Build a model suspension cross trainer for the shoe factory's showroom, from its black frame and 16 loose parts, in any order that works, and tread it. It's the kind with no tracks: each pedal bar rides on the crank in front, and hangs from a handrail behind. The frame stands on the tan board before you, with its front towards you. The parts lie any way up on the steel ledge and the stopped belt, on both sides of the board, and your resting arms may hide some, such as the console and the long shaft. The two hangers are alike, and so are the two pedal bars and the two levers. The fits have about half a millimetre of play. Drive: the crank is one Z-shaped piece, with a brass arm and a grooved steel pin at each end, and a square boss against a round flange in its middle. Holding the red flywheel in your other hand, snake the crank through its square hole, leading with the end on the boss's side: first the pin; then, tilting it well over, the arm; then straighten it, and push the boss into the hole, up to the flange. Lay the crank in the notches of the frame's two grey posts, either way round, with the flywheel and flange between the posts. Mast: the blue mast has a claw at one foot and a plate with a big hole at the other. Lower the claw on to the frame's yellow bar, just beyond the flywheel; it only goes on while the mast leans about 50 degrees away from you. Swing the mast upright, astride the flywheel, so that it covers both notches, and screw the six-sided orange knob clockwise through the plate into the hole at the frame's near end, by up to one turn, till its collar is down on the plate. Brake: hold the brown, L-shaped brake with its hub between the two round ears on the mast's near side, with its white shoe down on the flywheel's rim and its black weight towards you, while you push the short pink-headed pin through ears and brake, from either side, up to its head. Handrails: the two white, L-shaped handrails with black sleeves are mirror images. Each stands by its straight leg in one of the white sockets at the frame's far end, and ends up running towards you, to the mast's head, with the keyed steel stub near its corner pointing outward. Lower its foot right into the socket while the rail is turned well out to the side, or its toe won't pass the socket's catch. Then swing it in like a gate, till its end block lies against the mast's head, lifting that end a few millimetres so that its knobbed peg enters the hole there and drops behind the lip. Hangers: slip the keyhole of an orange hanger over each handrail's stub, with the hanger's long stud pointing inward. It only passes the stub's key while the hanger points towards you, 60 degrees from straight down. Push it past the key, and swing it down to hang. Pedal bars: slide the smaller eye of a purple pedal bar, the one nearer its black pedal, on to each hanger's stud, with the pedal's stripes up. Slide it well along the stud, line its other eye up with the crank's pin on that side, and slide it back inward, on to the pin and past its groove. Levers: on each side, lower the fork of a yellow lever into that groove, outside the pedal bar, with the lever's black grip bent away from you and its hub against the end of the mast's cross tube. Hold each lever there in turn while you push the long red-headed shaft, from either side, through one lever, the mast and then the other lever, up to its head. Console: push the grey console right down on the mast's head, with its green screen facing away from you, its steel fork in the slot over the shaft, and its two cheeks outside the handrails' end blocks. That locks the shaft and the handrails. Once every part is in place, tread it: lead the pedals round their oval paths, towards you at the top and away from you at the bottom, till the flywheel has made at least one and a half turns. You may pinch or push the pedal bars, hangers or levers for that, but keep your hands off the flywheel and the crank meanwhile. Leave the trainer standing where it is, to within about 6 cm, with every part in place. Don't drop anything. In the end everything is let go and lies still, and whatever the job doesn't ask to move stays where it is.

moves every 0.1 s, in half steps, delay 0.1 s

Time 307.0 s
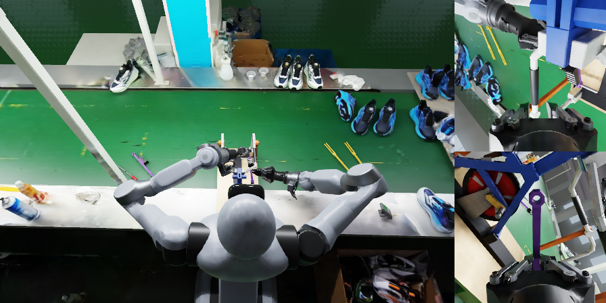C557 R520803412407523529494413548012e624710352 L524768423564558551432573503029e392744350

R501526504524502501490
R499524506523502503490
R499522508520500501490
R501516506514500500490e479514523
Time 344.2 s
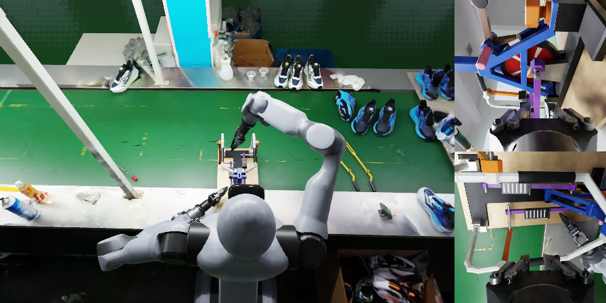C557 R497769427461590482499480402023e579674372 L496810395573501569503600496024e380758297

L496496502
L496496502
L496498502
L494498503
L494498503
L494498503
L496498502
L496498502
L496500501
L496500501
R518500500502506504500 L470482506499488492500
R536498497505512507500 L447464511496476482500
R534496496503510506500 L460474505494484487500
R529496492503508506500 L462472505494484487500
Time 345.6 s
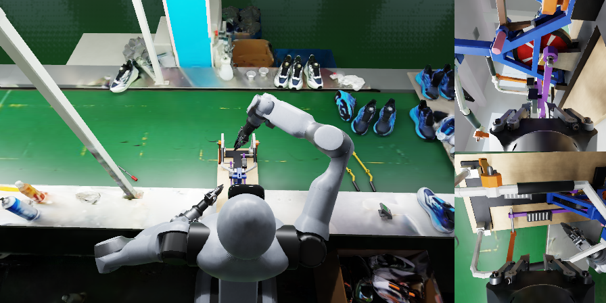C557 R502769427457589487494483402023e586674369 L489806397566497575511599494024e378756294

R535498493505512509500 L443462513494476481500
R530498496503510508500 L462474505496482486500
R537498491505512507500e548488466 L468478504497484488500
R555496491509518511500e572488447 L457474510496480484500
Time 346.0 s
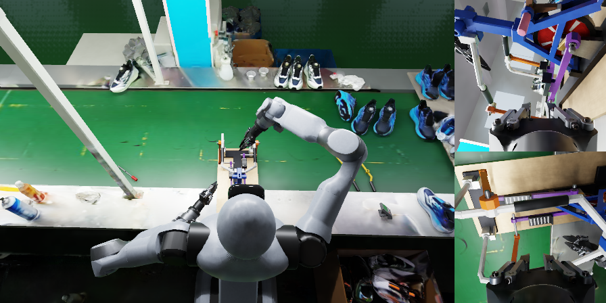C557 R508769427452587493488485402023e597674363 L480800399554494584522597493024e377753291

R570496493507520511500 L461474507496482486500
R561498488506520513500 L457476508494480485500
R561498490510522515500 L449472511494476481500
R549500490507518511500 L463478507496482486500
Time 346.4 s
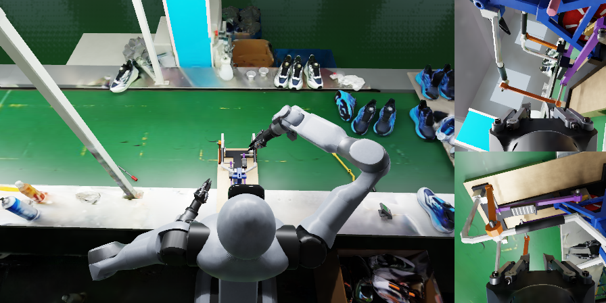C557 R521768427444583507473491404023e612675352 L470795402540492591535593493024e376752288

R547500486508518513500 L461480509496482486500
R557496491510524517500 L445478513494476481500
R545500492505518511500 L465482509496484486500e507506475
R537500489506518513500 L465482509496482486500e511510472
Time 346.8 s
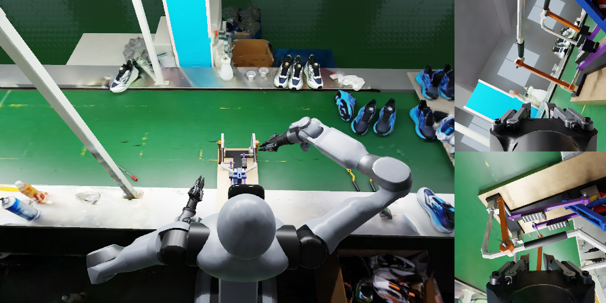C557 R532768427439577521460494408023e626680339 L460792404526492596545589495024e376751285

R552494493512526517500 L445482513493472479500
R567502489510532519500e558548404 L441478514495470476500
R555502487510528519500e545550408 L441480514493470477500
R553502489510530519500 L439486514493470477500
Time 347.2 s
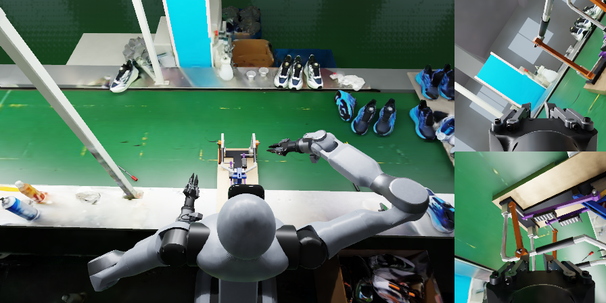C557 R543767426437568537445495417023e636688324 L450789407508494599557582500024e379754280

R553502491510530519500 L440484516495472476500
R549502490511530521500 L438490516493470477500
R547504492510530519500 L437490514493470479500
R545506488508530519500 L439492514495470476500
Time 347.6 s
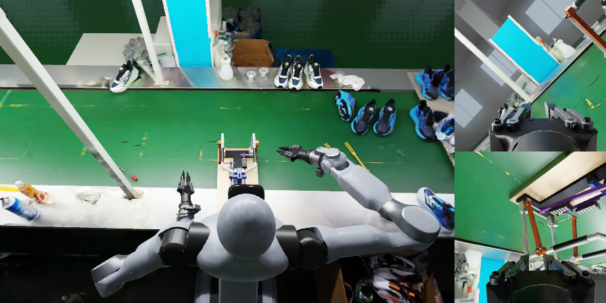C557 R556767426440553559426492433023e643703303 L434787411483502599571570510024e384759275

R541506489509530521500 L437496514495470476500e539540477
R541510491507530521500 L435498514493470477500
R541512491506530519500 L433498515493470479500
R539510491507532521500 L436498516495470478500
